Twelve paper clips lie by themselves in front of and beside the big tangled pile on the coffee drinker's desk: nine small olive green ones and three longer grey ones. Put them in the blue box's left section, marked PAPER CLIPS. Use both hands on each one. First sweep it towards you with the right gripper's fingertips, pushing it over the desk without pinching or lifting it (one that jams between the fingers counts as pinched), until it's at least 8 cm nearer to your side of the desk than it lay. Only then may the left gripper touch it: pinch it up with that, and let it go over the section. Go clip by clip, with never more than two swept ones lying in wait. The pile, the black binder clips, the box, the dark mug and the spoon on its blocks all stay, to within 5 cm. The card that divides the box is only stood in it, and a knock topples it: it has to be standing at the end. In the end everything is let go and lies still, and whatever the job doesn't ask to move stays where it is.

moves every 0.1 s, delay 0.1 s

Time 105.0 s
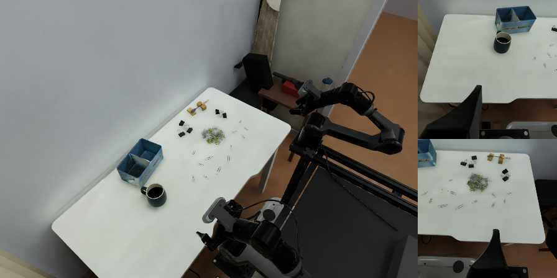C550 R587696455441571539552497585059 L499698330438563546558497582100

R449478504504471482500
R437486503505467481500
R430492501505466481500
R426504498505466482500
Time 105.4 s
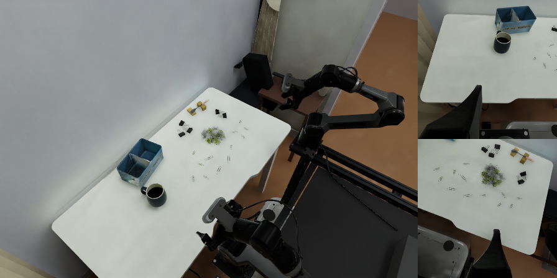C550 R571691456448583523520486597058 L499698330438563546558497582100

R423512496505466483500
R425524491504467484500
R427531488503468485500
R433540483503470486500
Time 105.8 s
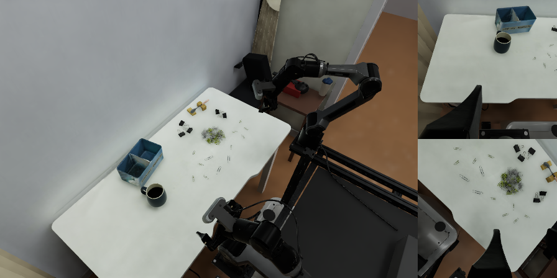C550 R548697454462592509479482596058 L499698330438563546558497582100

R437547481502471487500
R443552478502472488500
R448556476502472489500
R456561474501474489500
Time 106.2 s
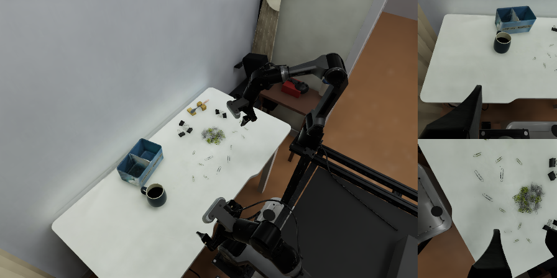C550 R528713447478598501446487583058 L499698330438563546558497582100

R461564472501475490500
R468567471501476490500
R473569471501476491500
R480570471500477491500
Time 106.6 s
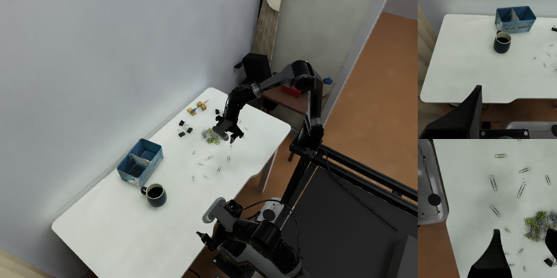C550 R517736439492600497424496564058 L499698330438563546558497582100

R485571472500478491500
R491564475500481492500
R495558478500483494500
R497549486499489497500
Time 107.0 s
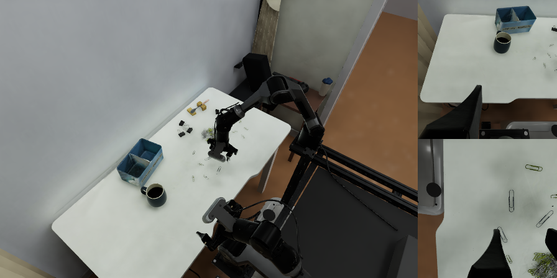C550 R514758430504600497410505544058 L499698330438563546558497582100

R497545493499494499500
R497535498
R496527499
R496516499
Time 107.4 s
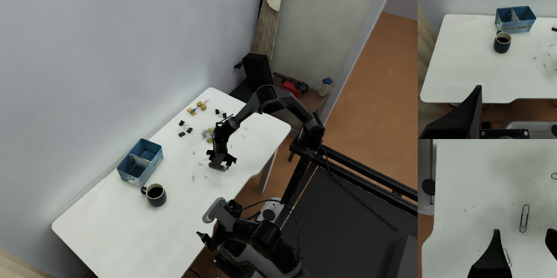C550 R514772427507600497408508538058 L499698330438563546558497582100

R497508499
R498503499
R498502499
R499502499
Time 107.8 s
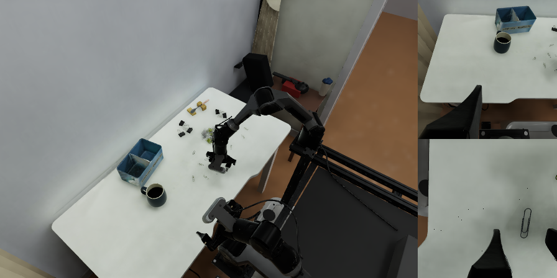C550 R513775427507600497408507538058 L499698330438563546558497582100

R499502499
R499502499
R499502499
hold
hold
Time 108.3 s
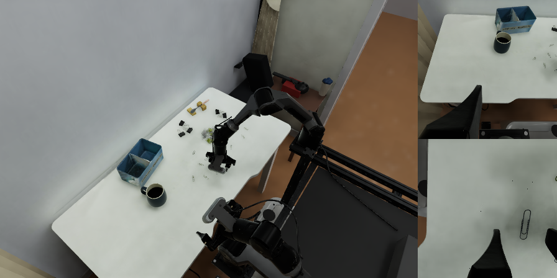C550 R513775427506600497408507537058 L499698330438563546558497582100

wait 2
R501504501
R502508502
R503512503
R504515503
R504513503
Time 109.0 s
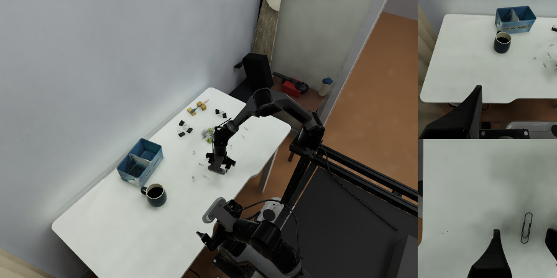C550 R513778427506600496407507537058 L499698330438563546558497582100

R504510503
R503508503
R503507503
R503506503
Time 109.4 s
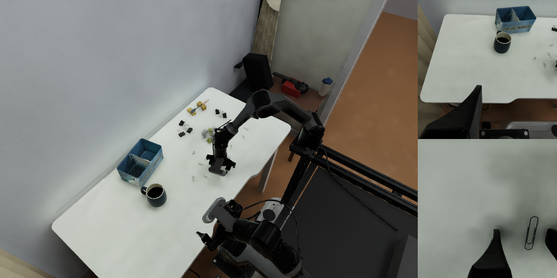C550 R513780427506600496407507537058 L499698330438563546558497582100

R502507503
R502507503
R502507503
R503507503
R504506503
R504506503
R504506503
R503506503
R504506503
R504506503
R504506503
R504506503
R504506503
R504506503
R504501502
R504496501
R504497501
R504497501
R504497501
R504497501
R504497501
R504497501
R504498501
R502498501
R501498501
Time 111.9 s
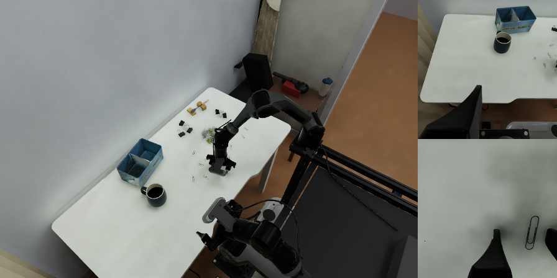C550 R514780427506600496407507537058 L499698330438563546558497582100

R500498501
hold
R499498500
R499498500
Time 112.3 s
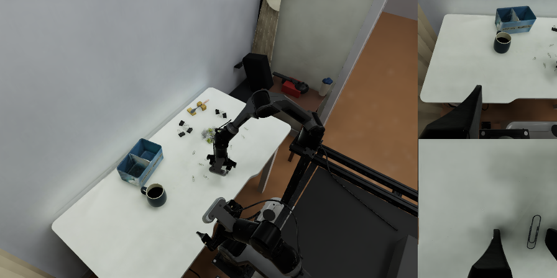C550 R514780427506600496407507537058 L499698330438563546558497582100

hold
hold
hold
hold
R499502500 L499498502499501500460
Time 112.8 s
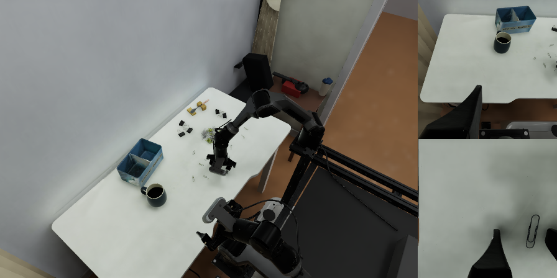C550 R514780427506600496407507537058 L499698330438563546558497582100

R499503500 L498496504498503499460
R502503499 L495492508497506498460
R505503498 L493488513496508497460
R510503496 L490484520494511497472
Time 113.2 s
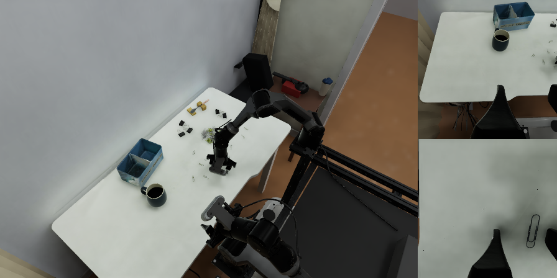C550 R514780427506600496407507537058 L499698331441566547561498579045

R511502494 L487482525493512497489
R513502491500502501500 L485482534491516497500
R514502489500505501500 L484483541491518497500
R519502486500506501500 L485487548490519497500
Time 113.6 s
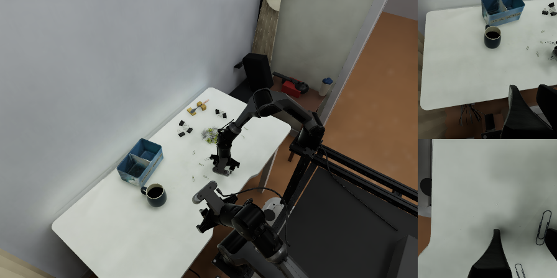C550 R519780427508600497408508539058 L495693339452574547572502570026

R523502484499505501500 L487491554490520496500
R526502484499503502500 L490497557490519496500
R528502484 L490502557490518498500
R528502484501501501500 L496507558491518498500
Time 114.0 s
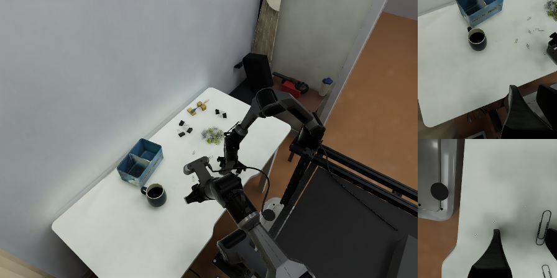C550 R528780423508600496410509543058 L491692355467583546585506552026

R527501484 L500511558491518498500
R524501486502500500500 L503516556491517498500
R521501487502500500500 L506519555492517499500
R515501490 L509522553492516499500
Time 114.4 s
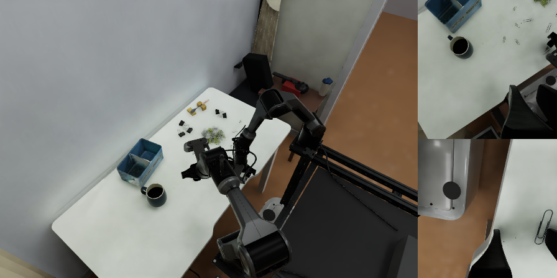C550 R538780418509600498411509545058 L492696373479589540594508533026

R511501493502499501500 L512525551492516499500
R504494496500499502500 L515527548493515500500
R498487499499499503500 L517530546493515500500
R492479509497500504500 L520532543494515500500
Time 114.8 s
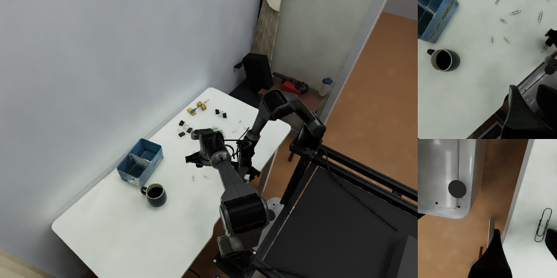C550 R541779416509600499411509546058 L496706388487594533599508515026

R488474518496501504500 L521534541494515500500
R484472537498503502500 L523536538494514500500
R481472550499505500500 L525537536494514500500
R475480563500507499500 L526539532494513500500
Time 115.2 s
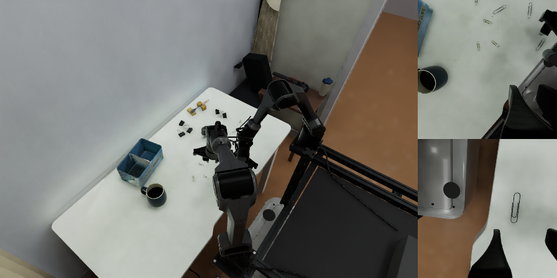C550 R537770424505600495413506549058 L503718400493596525600508499026

R468487570501508500500 L528540530494513501500
R465493574501508500500 L529542526494513501500
R466499575501508500500 L529543524494513501500
R469503574500508498500 L529544520494513501500
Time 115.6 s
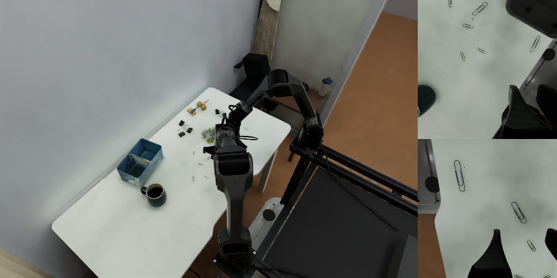C550 R525765447503600495420505560058 L512732408496598518598507484026

R471504572500507498500 L530544518495513501500
R475504563500505498500 L531545514495513501500
R479505554500504498500 L531545512495513500500
R485505538 L529543509495512501500
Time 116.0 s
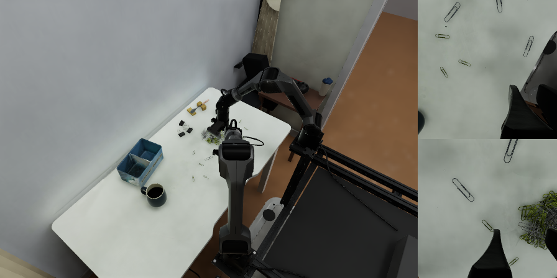C550 R515764470503600495427506568058 L522747413498599510595505470026

R490505526 L527541506496511501500
R496505513 L524536504497510501500
R499506505 L520532503497509500500
R500506501 L513529503498506500500
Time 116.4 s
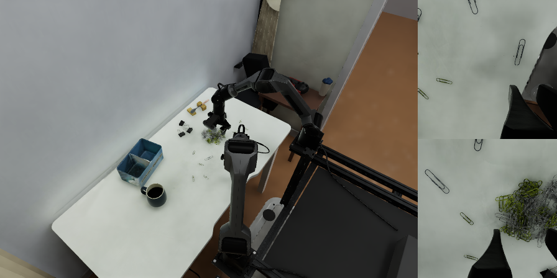C550 R511765479503600494429507570058 L530761413498600504591504459026

R500506501 L508528503499504500500
R500505501 L505527503
R500505501 L503527504
R500504501 L503521504
